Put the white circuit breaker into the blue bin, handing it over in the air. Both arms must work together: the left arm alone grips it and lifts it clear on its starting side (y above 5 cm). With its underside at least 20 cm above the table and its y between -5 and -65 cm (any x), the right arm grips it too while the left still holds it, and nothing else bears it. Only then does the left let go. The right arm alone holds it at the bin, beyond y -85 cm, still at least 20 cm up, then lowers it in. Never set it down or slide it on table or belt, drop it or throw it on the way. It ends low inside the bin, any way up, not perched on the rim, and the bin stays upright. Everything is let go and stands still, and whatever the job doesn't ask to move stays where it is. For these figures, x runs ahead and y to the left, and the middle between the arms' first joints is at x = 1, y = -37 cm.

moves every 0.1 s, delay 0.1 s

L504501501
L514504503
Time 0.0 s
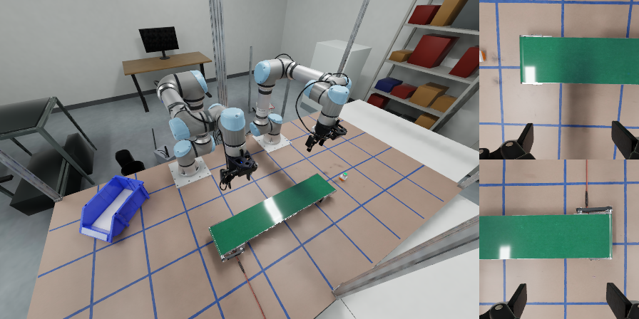C546 R499654360505599490411500455087 L598656418499600504413501451088

L530508508500498500500
L550514515500496500500
L570520524500495500500
L590525535499493500500
L606530548499492500500
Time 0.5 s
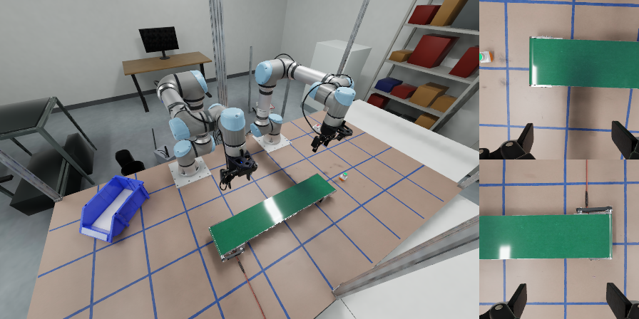C546 R499654360505599490411500455087 L612660421498600504415501448088

L619534563499491500500
L594527553499493500500
L600530567499492500500
L604534582499491500500
L582527569499493500500
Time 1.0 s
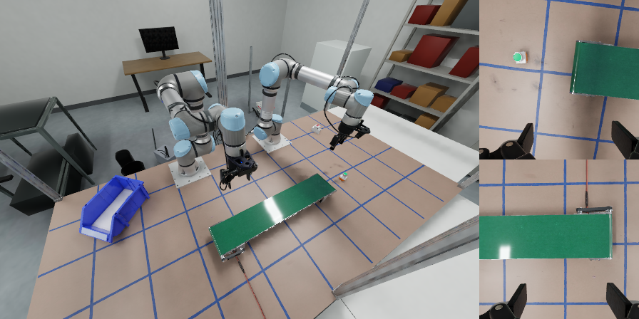C546 R499654360505599490411500455087 L644669438498600503419500441088

L589532588499492500500
L591536607499491500500
L572529589499492500500
L574533609499491500500
L551524582500493500500
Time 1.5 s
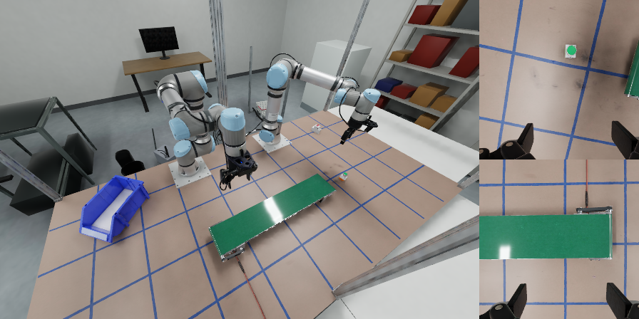C546 R499654360505599490411500455087 L670679464497600502425499434088

L554529604500492499500
L552534625500491499500
L541528605500492499500
L537532624499491499500
L528535636499490499500
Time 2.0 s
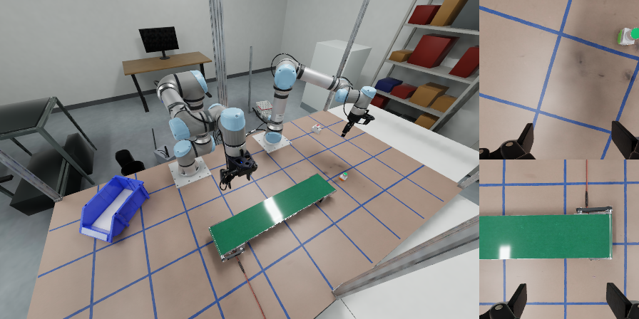C546 R499654360505599490411500455087 L687688496498600501431499428088

L519528610499492499500
L511531621499491499500
L501532627500491499500
L498525601500493499500
L490527608500492499500
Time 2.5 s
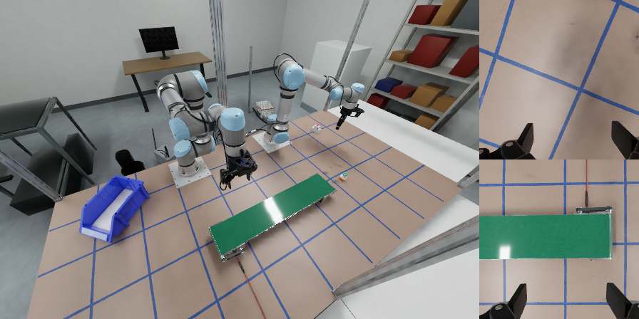C546 R499654360505599490411500455087 L692698532498600500438499422088

L482527608500492499500
L475528612500491499500
L469528609500491499500
L465526599500492499500
L466522584500493499500
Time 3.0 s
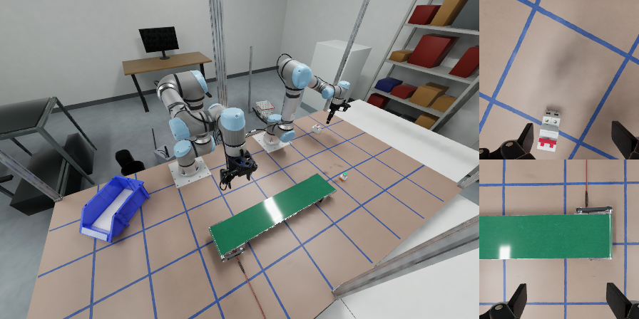C546 R499654360505599490411500455087 L687706565499600500445500417088

L469518566500494499500
L477512547500496499500
L484508530
L491504517
L495502509
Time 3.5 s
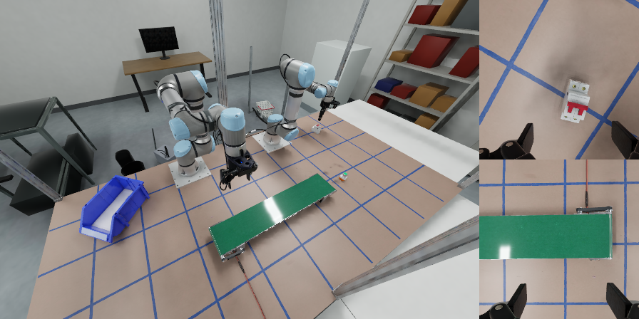C546 R499654360505599490411500455087 L680711581500600500449500414088

L498500504
hold
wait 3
L500514498500505500500
L500545494500515500500
L497575488500526500500
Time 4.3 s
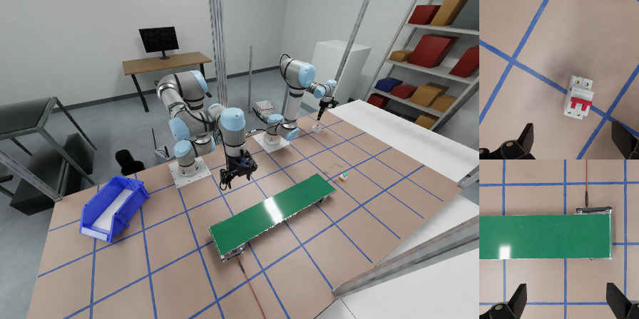C546 R499654360505599490411500455087 L679712582500600500447501415088

L494582485500528500500
L494566487500523500500
L495544490500515500500
L496524494500509501500
L498512496500504501500
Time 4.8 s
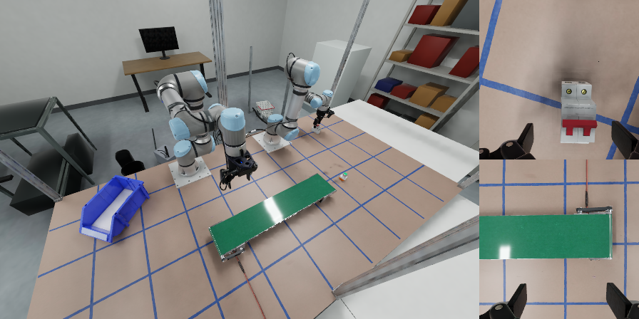C546 R499654360505599490411500455087 L678731579501600500429501429088

L499506498
L499503499
L500502499
hold
hold
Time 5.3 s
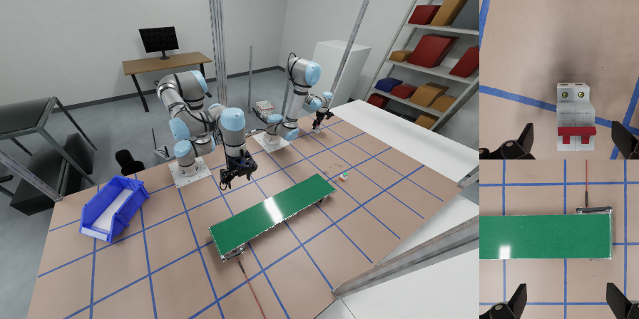C546 R499654360505599490411500455087 L678733578500600500428500430088

hold
hold
hold
R500500500498494497500 L500499500500500499460
R501500500496488493500 L500498500500500499460
R501500500494481490500 L500498500500500499460
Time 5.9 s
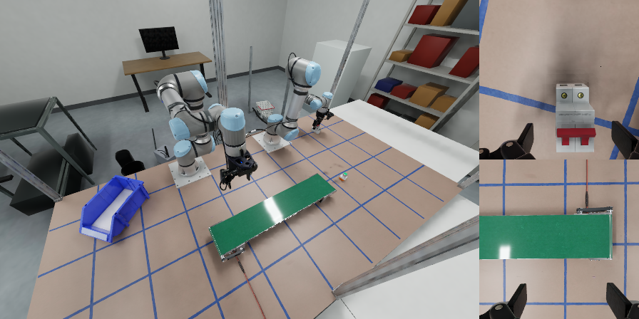C546 R499654360507599490412501453087 L678733578500600500428500430088

R501499500492477487500
R501499500492474486500 L499500500500500500460
R501499500491472485500 L499500500500500500460
R501499500491472485500 L499501500500500500460
R502499500490471485500 L499501500500500500460
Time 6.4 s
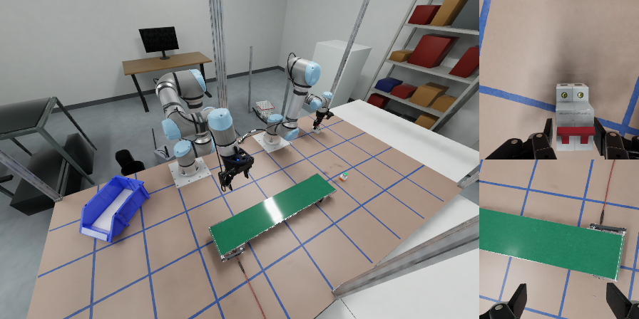C546 R499654360523596486427507432087 L678733578500600500428501430042

R502499500490472485500 L500501500500500500460
R502499500490471485500 L500500500500500501461
R501499500490472485500 L500500500500500501461
R501499500491471485500 L500500500500500501461
R501499501491471484500
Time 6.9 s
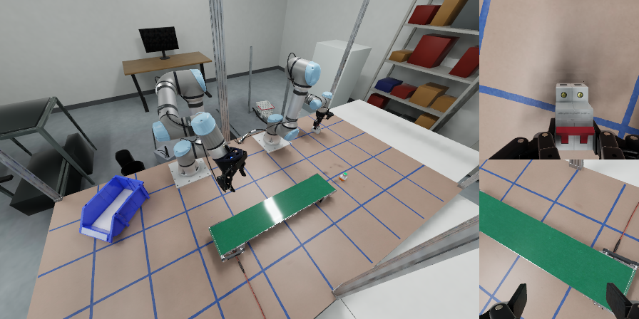C546 R500654360542590486452509413087 L678733578500600500428500430039

R501499501491471484500
R501499501490472484500
R501499501490472484500
R501498501491473485500
R501498501491473485500
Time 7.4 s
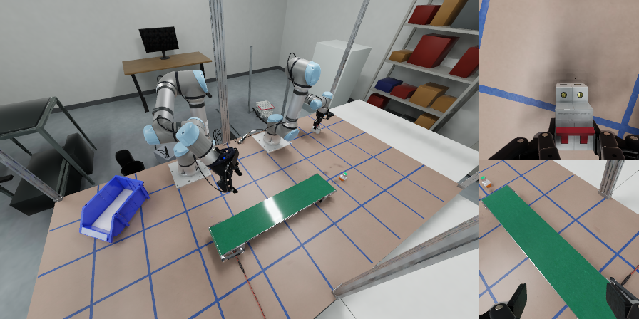C546 R501654361559580493481505402087 L678733578500600500428500430039

R501499501493480489500
R500500500496486492500
R500500500497492496500
R500500500499496498500
L504493497
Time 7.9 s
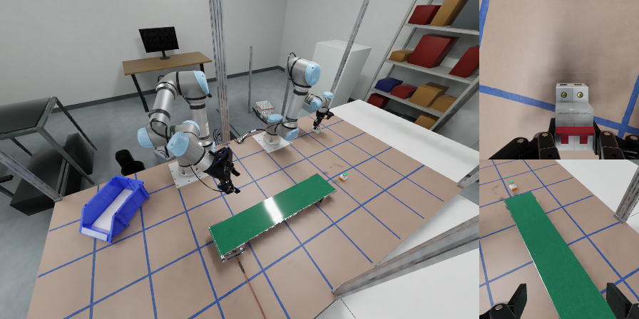C546 R501653361567575499499500400087 L678733578500600500428500430039

L512473489
L520445478
L526419466
L524406459
L518414461
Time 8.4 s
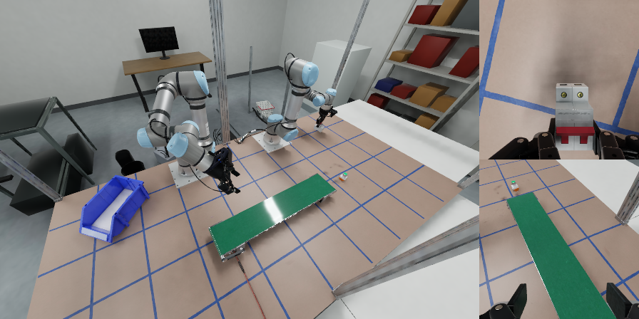C546 R501653361567574500500500400087 L682720573499600500428500430039

L511437470
L506460481
L503478489
L502489495
L501494498
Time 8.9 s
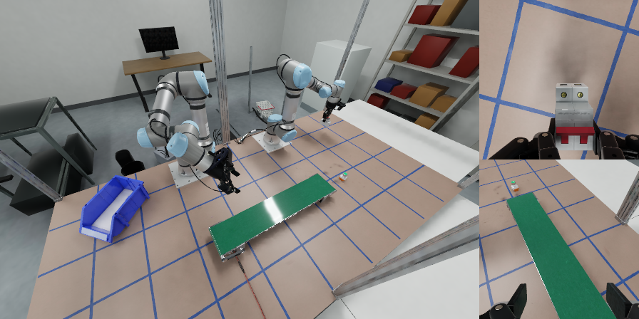C546 R501653361567574499499500400087 L685705566499600500428500430039

L501497499
L500498500
hold
hold
hold
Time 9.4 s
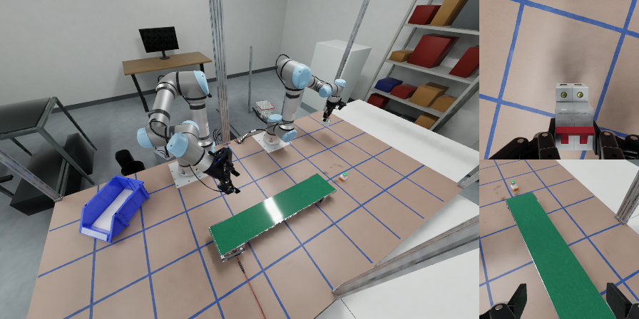C546 R501653361567574499499500400087 L685704565500600501428500430039

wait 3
L501501497
L507499488499503500490
L514497474497508500490
L524494455496513499490
L532490434494519499490
L538487411492525498490
L540484388490530498490
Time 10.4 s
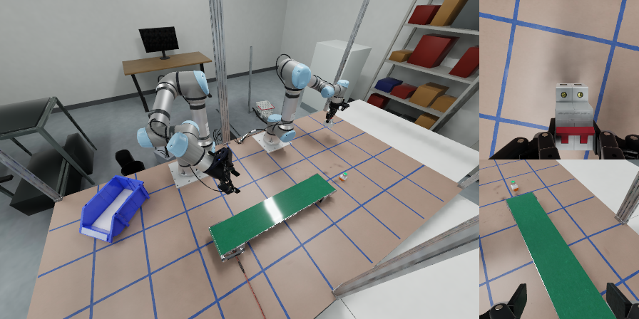C546 R501653361567574499499500400087 L691702554500600497421498439039

L538481365488535499490
L528485389490528499490
L521483372489531500490
L512481354488534500490
L507484380490528500490
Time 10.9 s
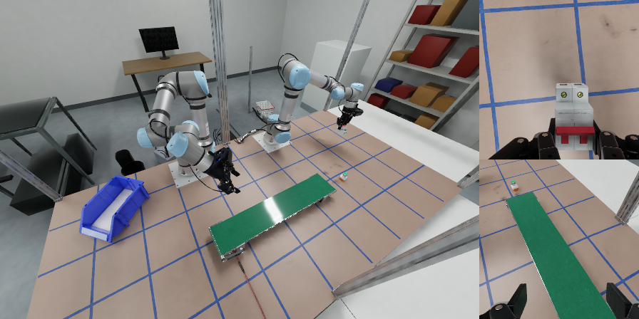C546 R501653361567574499499500400087 L699697517499599485406494468039

L496481355488533501490
L493486391491525501490
L480483363489531501490
L481487395492524501490
L464482364489531502490
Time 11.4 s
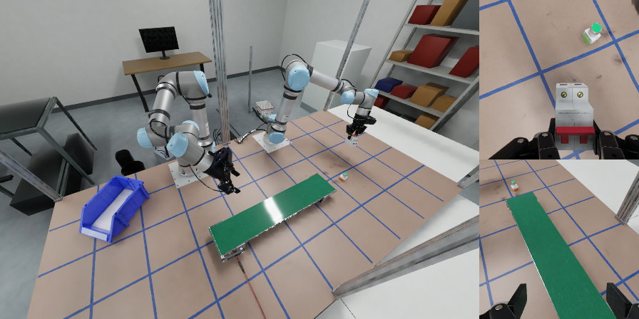C546 R501653361567574499499500400087 L697692479492597476400491499039

L469486394492524502490
L448482363489531503490
L456486394492524502490
L430481365489531504490
L443485396492524503490
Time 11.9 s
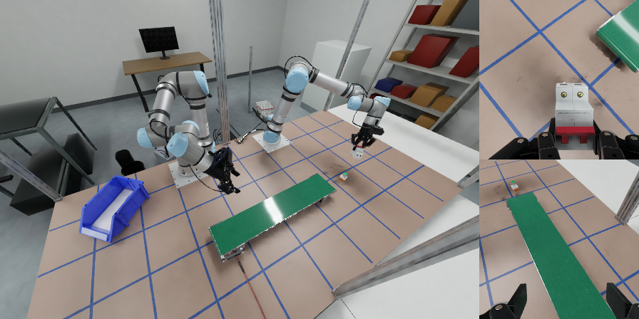C546 R501653361567574499499500400087 L684688444482594470404490527039

L414481370489531505490
L430485401492524504490
L398480378489531505490
L418485408492524504490
L385480389490530506490
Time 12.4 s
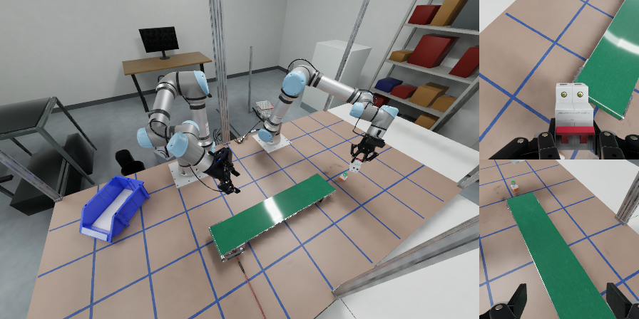C546 R501653361567574499499500400087 L660683410469589468417490555039

L408485417492523505490
L374480402491530507490
L401485427493523505490
L367481417491529507490
L396485439494522506490
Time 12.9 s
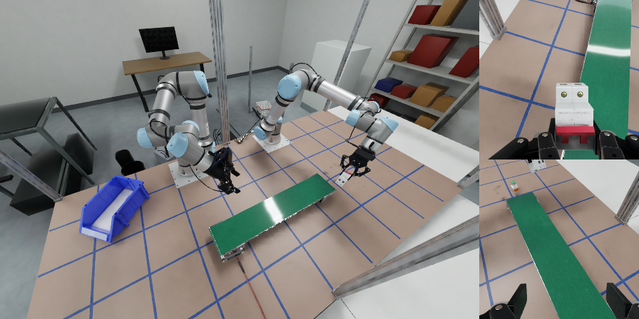C546 R501653361567574499499500400087 L628678384455585471435492576039

L363481432492527508490
L393486450494521506490
L362482447493526508490
L393486462495520506490
L365483461494524507490
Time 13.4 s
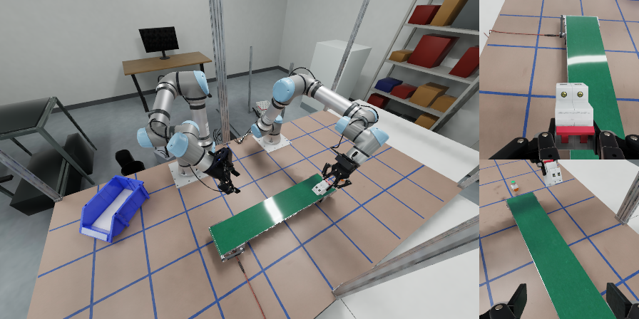C546 R501653361567574499499500400087 L591673367443579478457494590039

L396487473495518506490
L372484474495522507490
L357483479494524508490
L383486485496519507490
L375485491496520507490
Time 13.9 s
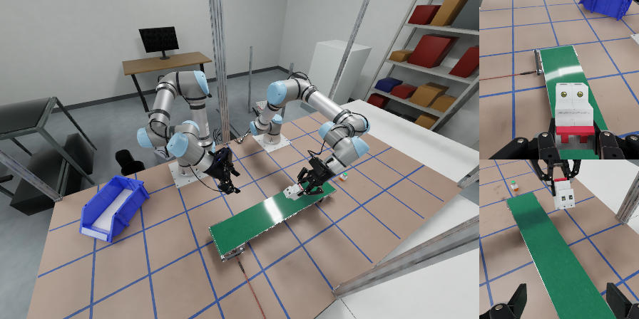C546 R501653361567574499499500400087 L554668360433573487478497598039

L378485497496520507490
L382486501496519507490
L394487504497517506490
L419490505498513505490
L446494504499508503490
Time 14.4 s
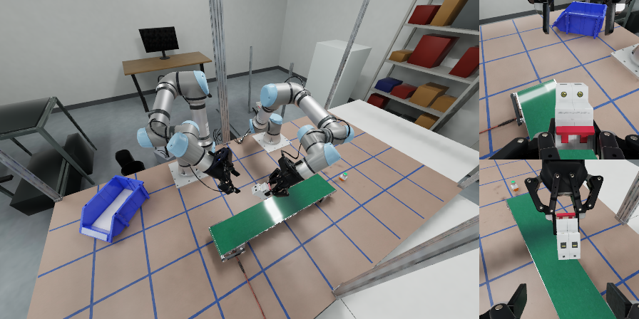C546 R501653361567574499499500400087 L521664360427568498497500600039

L468497503499505502490
L483499501
L491499500
L495500500
L497500500
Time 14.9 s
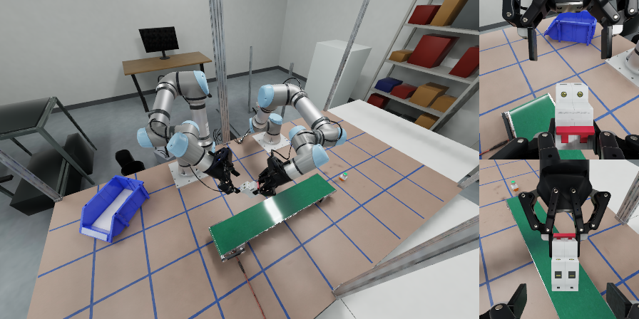C546 R501653361567574499499500400087 L513663361426567500501500600039

L498500500
hold
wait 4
R508508500
R524523500
R532531501500500501500
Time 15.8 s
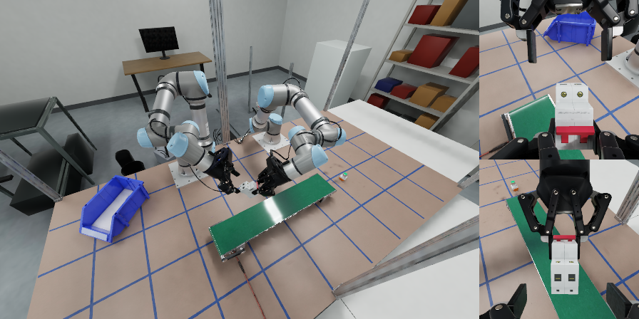C546 R502654361567574499499500400087 L513663361426567500501501600039

R529528501
R521521501
R512512501
R506507501
R503504501
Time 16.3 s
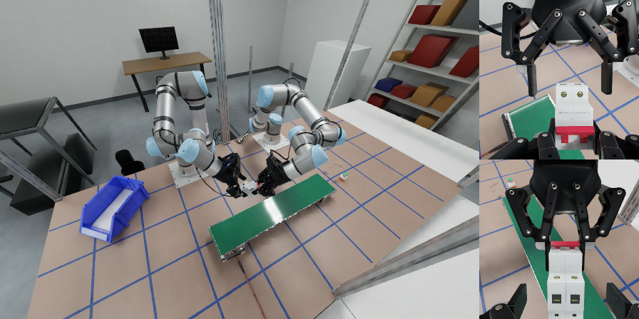C546 R509661360566575499499500400087 L513663361426567500501501600039

R502502501
hold
hold
hold
R500500500500500500460
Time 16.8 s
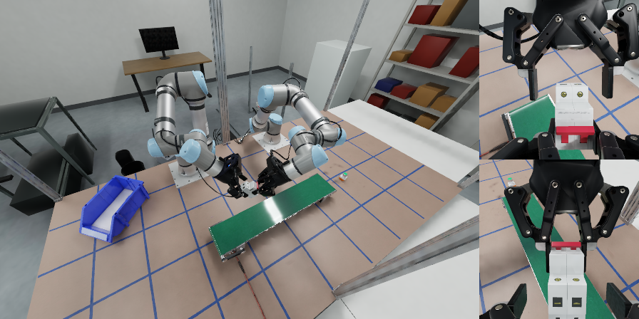C546 R509661361566575499499500400087 L513663361426567500501501600039

R500500500500500500460
R500500500500500500460
hold
R500500500500500500460
R500500500500500500460
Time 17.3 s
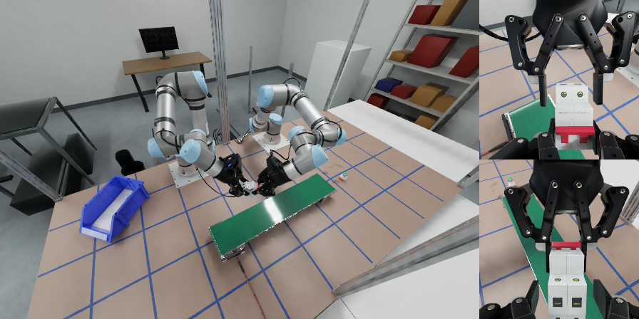C546 R509661361566575499499500400049 L513663361426567500501500600039

R500500500500500500460
R500500500500500500460
R500500500500500500460
R500500500500500500463
R500500500500500500463
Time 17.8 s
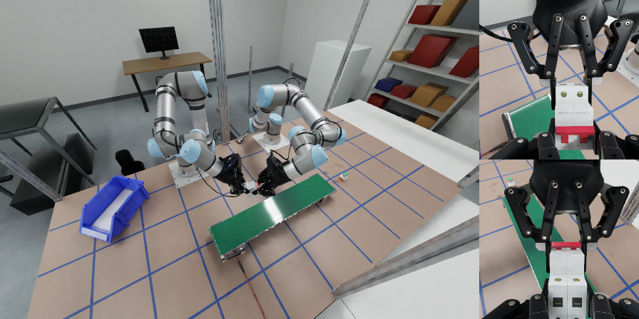C546 R509661361566575499499500400038 L513663361426567500501500600039

R500500500500500500463
L500499500500500500540
L500499500500500500540
L502498500500500500540
L504496500500500500540
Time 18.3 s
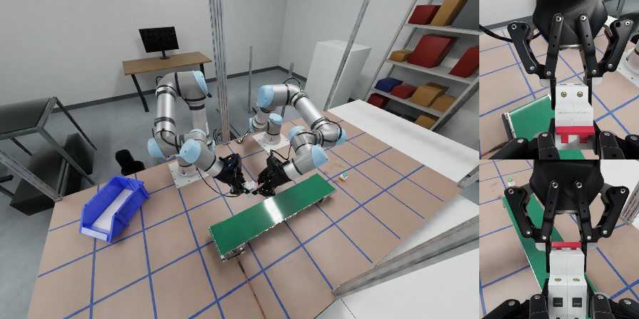C546 R509661361566575499499500400038 L513663361426567501501500600040

L513488500500500500540
L522480500500500500531
L529473500500500500516
L534469500500500500509
L527475500500500500508
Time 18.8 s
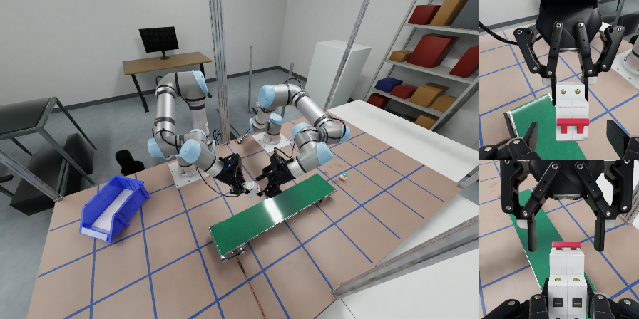C546 R509661361566575499499500400038 L518658361426567501501500600084

L520483500
L512492500
L506498500
L503500499
L502502499
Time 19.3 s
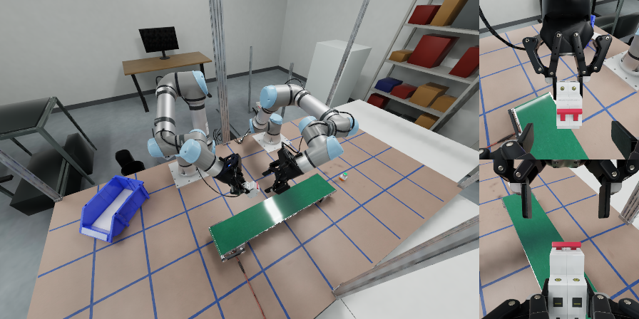C546 R509661361566575499499500400038 L523653361426567500501500600087

L501502499
L501502499
hold
hold
hold
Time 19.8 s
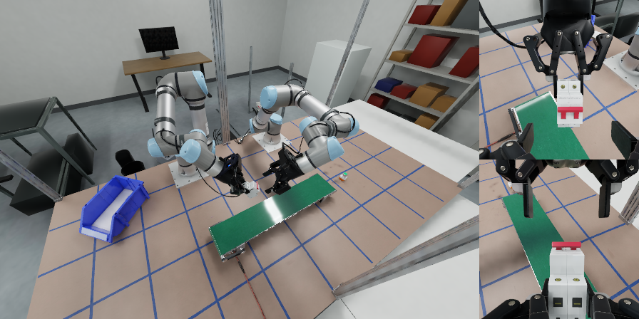C546 R509661361566575499499500400038 L523654360426567501501500600087

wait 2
R495501496499501500490
R482503485498502502490
R462506470495504505490
R434510452493506508490
R405513437490509512490
R374515427489510516490
R394512441491509514490
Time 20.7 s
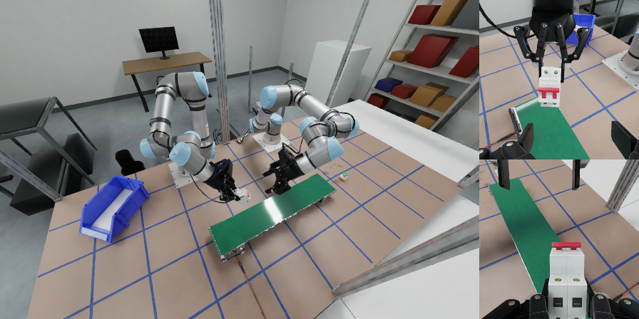C546 R492664349560579491494493400038 L523654360426567501501500600087

R371513442491509517490
R402509460494507513490
R373511460494508516490
R401508472496506513490
R367510474496508517490
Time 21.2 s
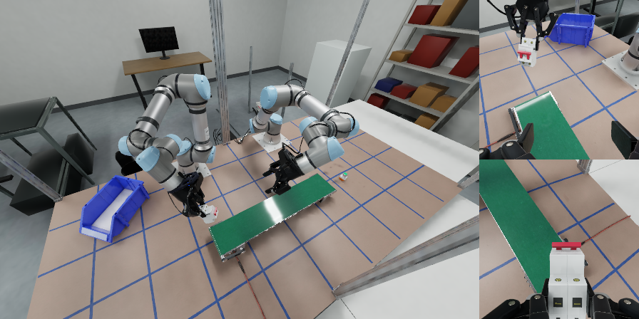C546 R457668334546587480487485402038 L523654360426567501501500600087

R396507482498506513490
R360508488499507517490
R391506494499506513490
R358507504501507517490
R390505507501505513490
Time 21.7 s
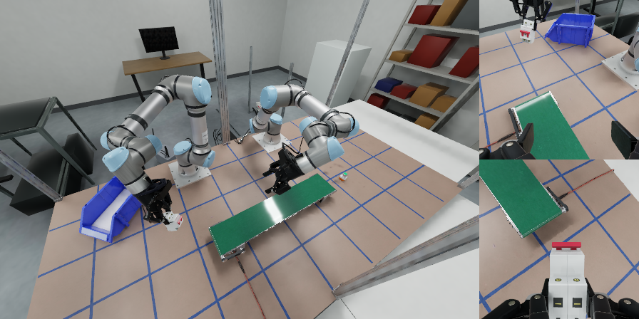C546 R421671331531592476483481403038 L523654360426567501501500600087

R359505521504506517490
R392503519503505513490
R365503536506506515490
R397502531505504512490
R375501549508505513490
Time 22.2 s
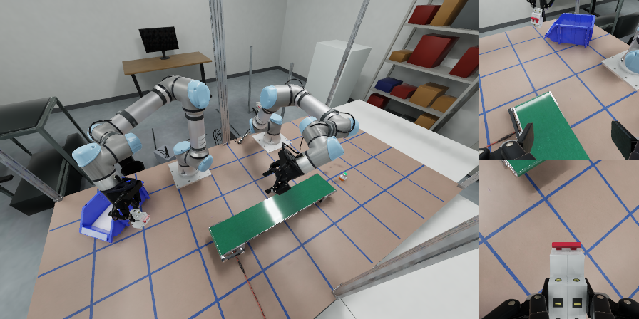C546 R384673337515597479480482404038 L523654360426567501501500600087

R406501540506504510490
R388500559509505511490
R380499575511505512490
R403498564509504509490
R401497576511504509490
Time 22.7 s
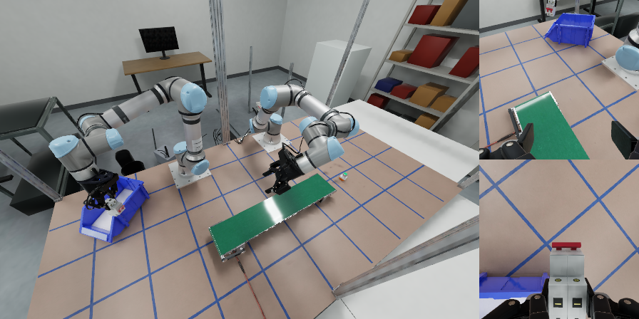C546 R351673354503599487477488403038 L523654360426567501501500600087

R409496580511504507490
R415495583512504507490
R427495577511503505490
R446495562509503504490
R465496542506502502490
